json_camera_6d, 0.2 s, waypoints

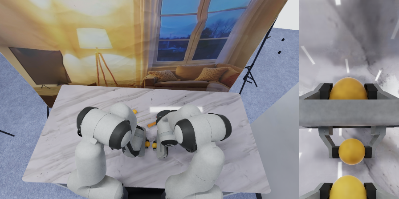R 37 324 1203, -64 43 63, 3 -81 58, 39. L -19 315 1203, 63 46 63, 5 -82 56, 39. Camera 1217, 2 -57 -82
{"right": {"position": [0.037, 0.324, 1.203], "rotation": [-0.767, -0.392, -0.508, 0.030, -0.812, 0.582], "gripper": 0.039}, "left": {"position": [-0.019, 0.315, 1.203], "rotation": [-0.779, 0.324, 0.537, 0.046, -0.825, 0.564], "gripper": 0.039}}

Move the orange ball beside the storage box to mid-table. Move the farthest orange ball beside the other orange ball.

{"right": {"position": [0.041, 0.331, 1.217], "rotation": [-0.774, -0.391, -0.498, 0.049, -0.821, 0.569], "gripper": 0.037}, "left": {"position": [-0.019, 0.328, 1.217], "rotation": [-0.800, 0.310, 0.513, 0.046, -0.821, 0.569], "gripper": 0.037}}
